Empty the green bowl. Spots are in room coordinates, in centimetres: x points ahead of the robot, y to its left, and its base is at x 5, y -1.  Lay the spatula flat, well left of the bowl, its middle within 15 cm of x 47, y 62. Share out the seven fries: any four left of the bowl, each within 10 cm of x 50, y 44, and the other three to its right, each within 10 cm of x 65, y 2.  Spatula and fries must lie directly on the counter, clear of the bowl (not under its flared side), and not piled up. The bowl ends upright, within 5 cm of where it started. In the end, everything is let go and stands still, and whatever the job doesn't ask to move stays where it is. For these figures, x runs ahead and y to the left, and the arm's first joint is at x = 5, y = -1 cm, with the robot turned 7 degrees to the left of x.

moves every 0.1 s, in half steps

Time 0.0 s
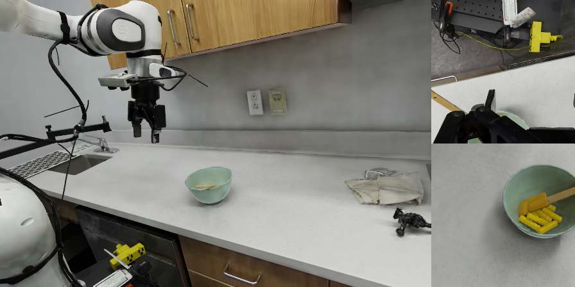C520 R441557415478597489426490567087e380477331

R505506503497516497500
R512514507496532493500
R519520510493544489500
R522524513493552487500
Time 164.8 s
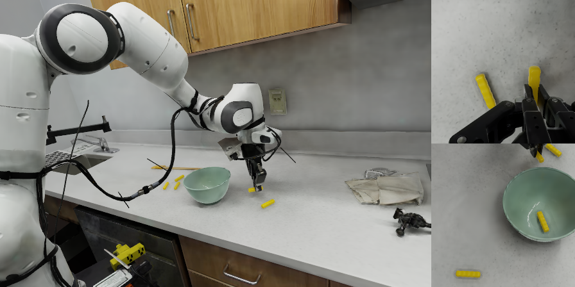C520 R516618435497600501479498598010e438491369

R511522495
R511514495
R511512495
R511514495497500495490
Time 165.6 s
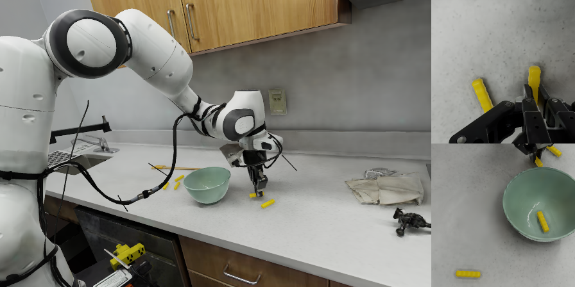C520 R516623435497600501479498598015e441493370

R509502494495500495519
R509500494495500495511
R509498494495500495500
R509500494495500495500
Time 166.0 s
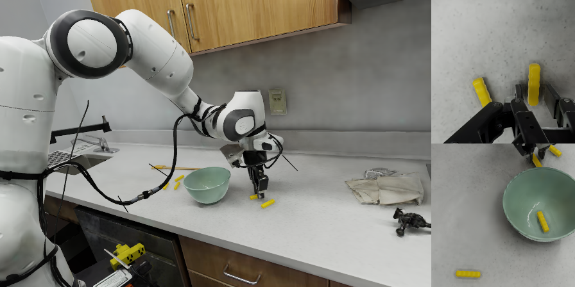C520 R516623435497600501478498598030e441493370

R507500496
hold
hold
hold
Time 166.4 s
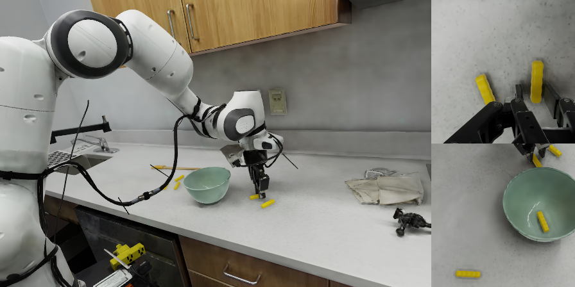C520 R517623435499600499478501598030e441493371

hold
hold
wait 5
R498472499
R498442499
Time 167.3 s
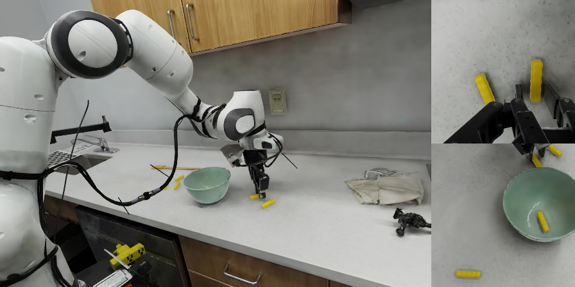C520 R517623435499600499479501598030e441494371

R485404500501502504500
R469372502500506506500
R432366507500508508500
R399374516503510510500
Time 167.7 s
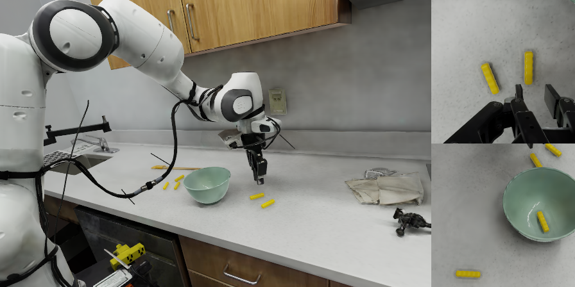C520 R516608436499600498481502598030e435489369

R379412519503510510500
R368448516503508510500
R372476507500508508500
R374494502500508508500
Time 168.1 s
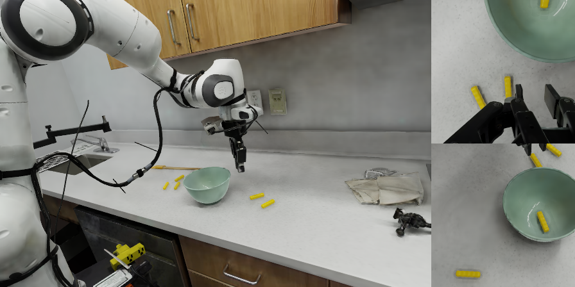C520 R502600441496600498484502599030e426484366

R382498500500508508500
R394498499502508508500
R411496498504508507500
R423496497503506505500
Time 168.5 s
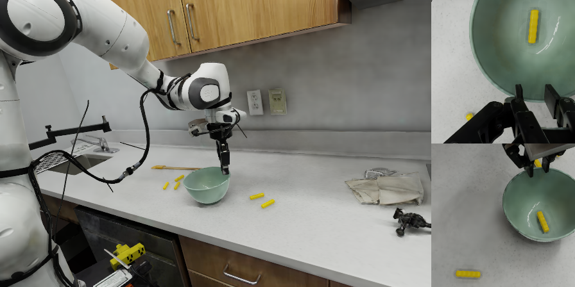C520 R491601443493600497486502599030e422482366

R435496496503506503500
R441496497505506503500
R448494497505504503500
R451494496505504503500
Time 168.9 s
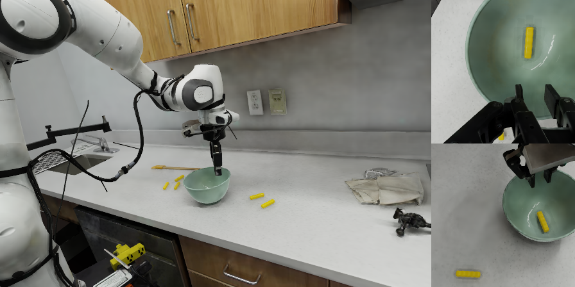C520 R485601443492600496488503599030e419481365

R456494497505504503500
R458496497505504503500
R458496497505504503500
R462496495505504503500
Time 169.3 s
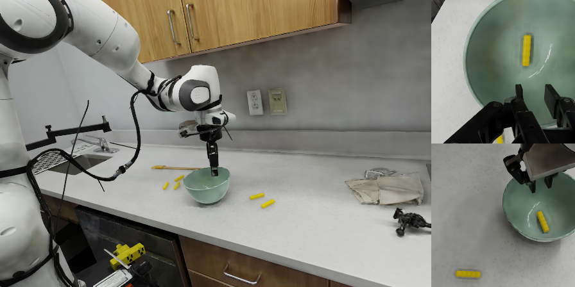C520 R481601444491600496489503599030e418480365

R468494496504504501500
R472494495506504500500
R476494494506502500500
R478494493506502500500
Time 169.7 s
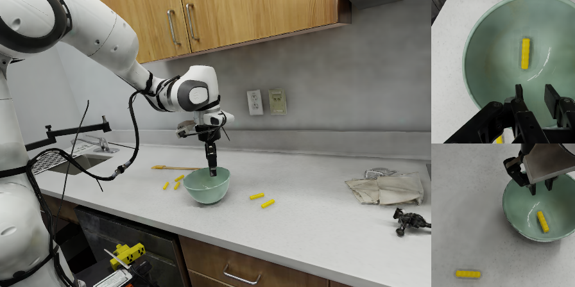C520 R480601444491600496489503599030e418480365

R478494493
R480494493
R486494493
R495496495
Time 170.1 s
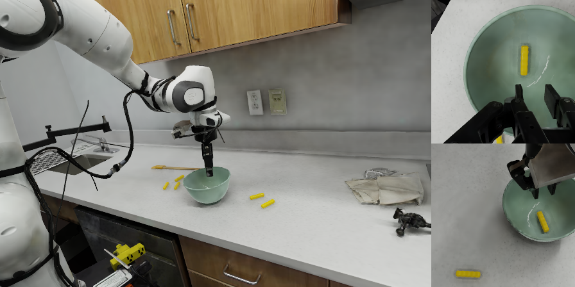C520 R477600443491600498491501600030e415479363

hold
R504502501
R504504501
R505504503
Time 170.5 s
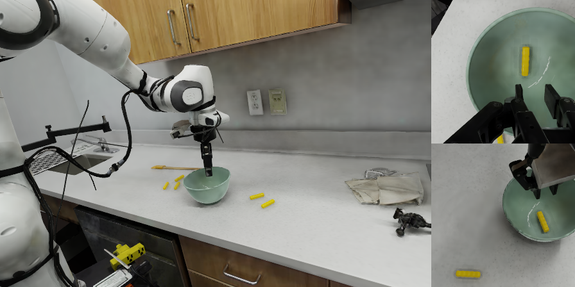C520 R477600443491600499491500600030e414479362

R505504503
R503504503
R502504506
R502504506
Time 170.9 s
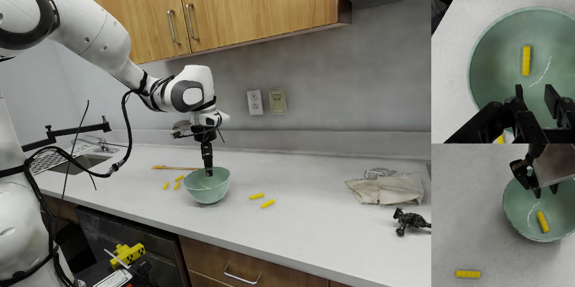C520 R477600443491600499490500599030e414479362

R502504506
R503504503
R503502503
R503500503
R503498503
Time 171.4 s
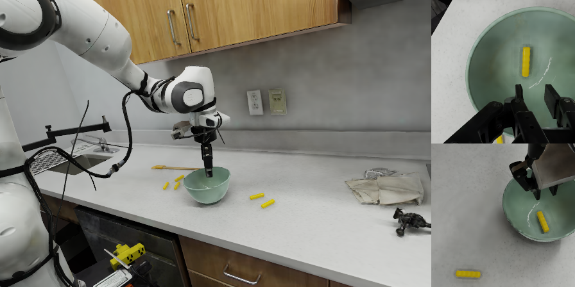C520 R477601443491600499490500599030e415479363

R503496503
R503498503
hold
hold
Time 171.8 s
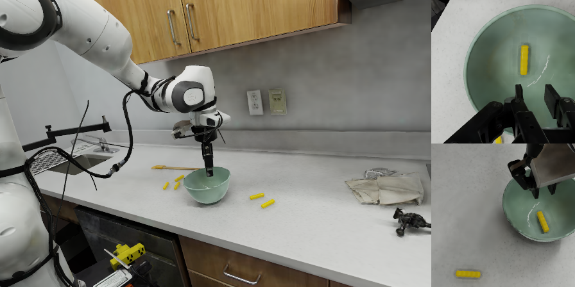C520 R478600443491600499490500599030e415479363

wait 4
R489520497
R480540495
R472562495
R468572496
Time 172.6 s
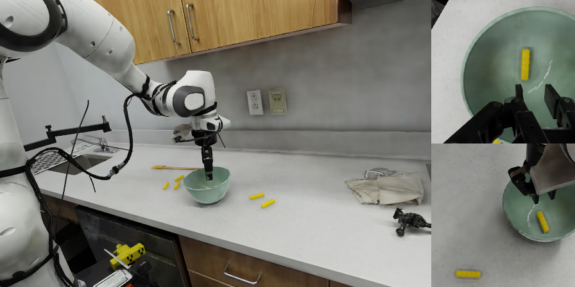C520 R476605443490599499489500599030e416480364

R470566495
R474558496
R480546495
R486538495499504496500
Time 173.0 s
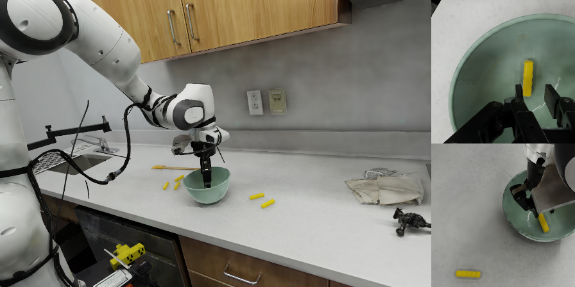C520 R473613443489599499489500599030e419481366

R488532495499504496500
R491526496498504494500
R491524496498504494500
R491522496498504494500
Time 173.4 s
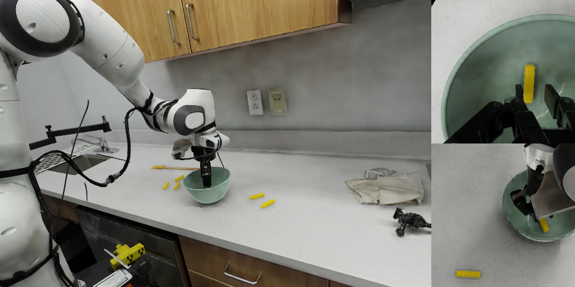C520 R473616443488599499489500599030e421482367

R492524494498504494500
R494522493498504494500
R494518493498502494500
R496512493498502494500
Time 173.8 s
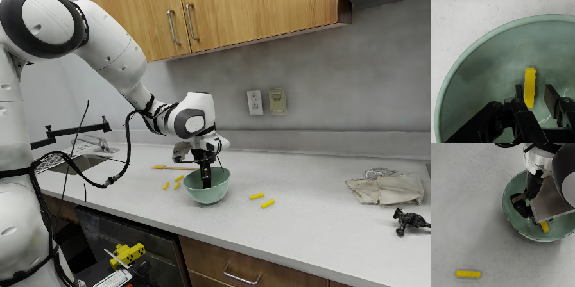C520 R472619443488599499490499599030e422483368

R496508493498502492500
R496504493498502492500
R496504493498502492500
R496504493498502492500
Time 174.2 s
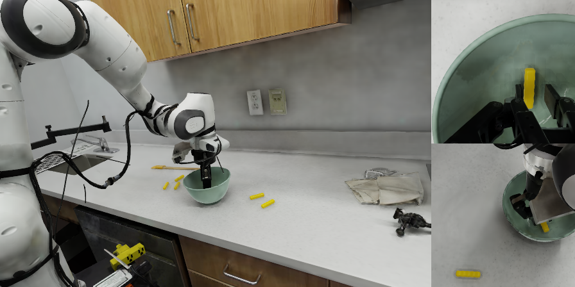C520 R472620444488599499490499600030e422483369

R496504491498502494500
R498500492
R500496492
R502492493
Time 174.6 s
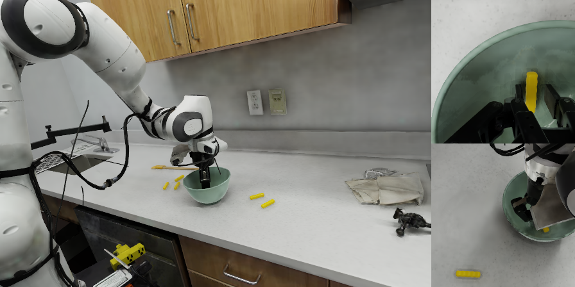C520 R471621443490600499491500600030e422483369

R501492496
R499492498
R499496498
hold
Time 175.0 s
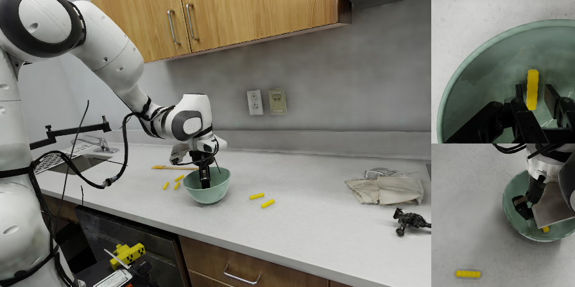C520 R472620443491600499491500600030e421482368

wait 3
R498508501
R498514501
R498518501
R499520502
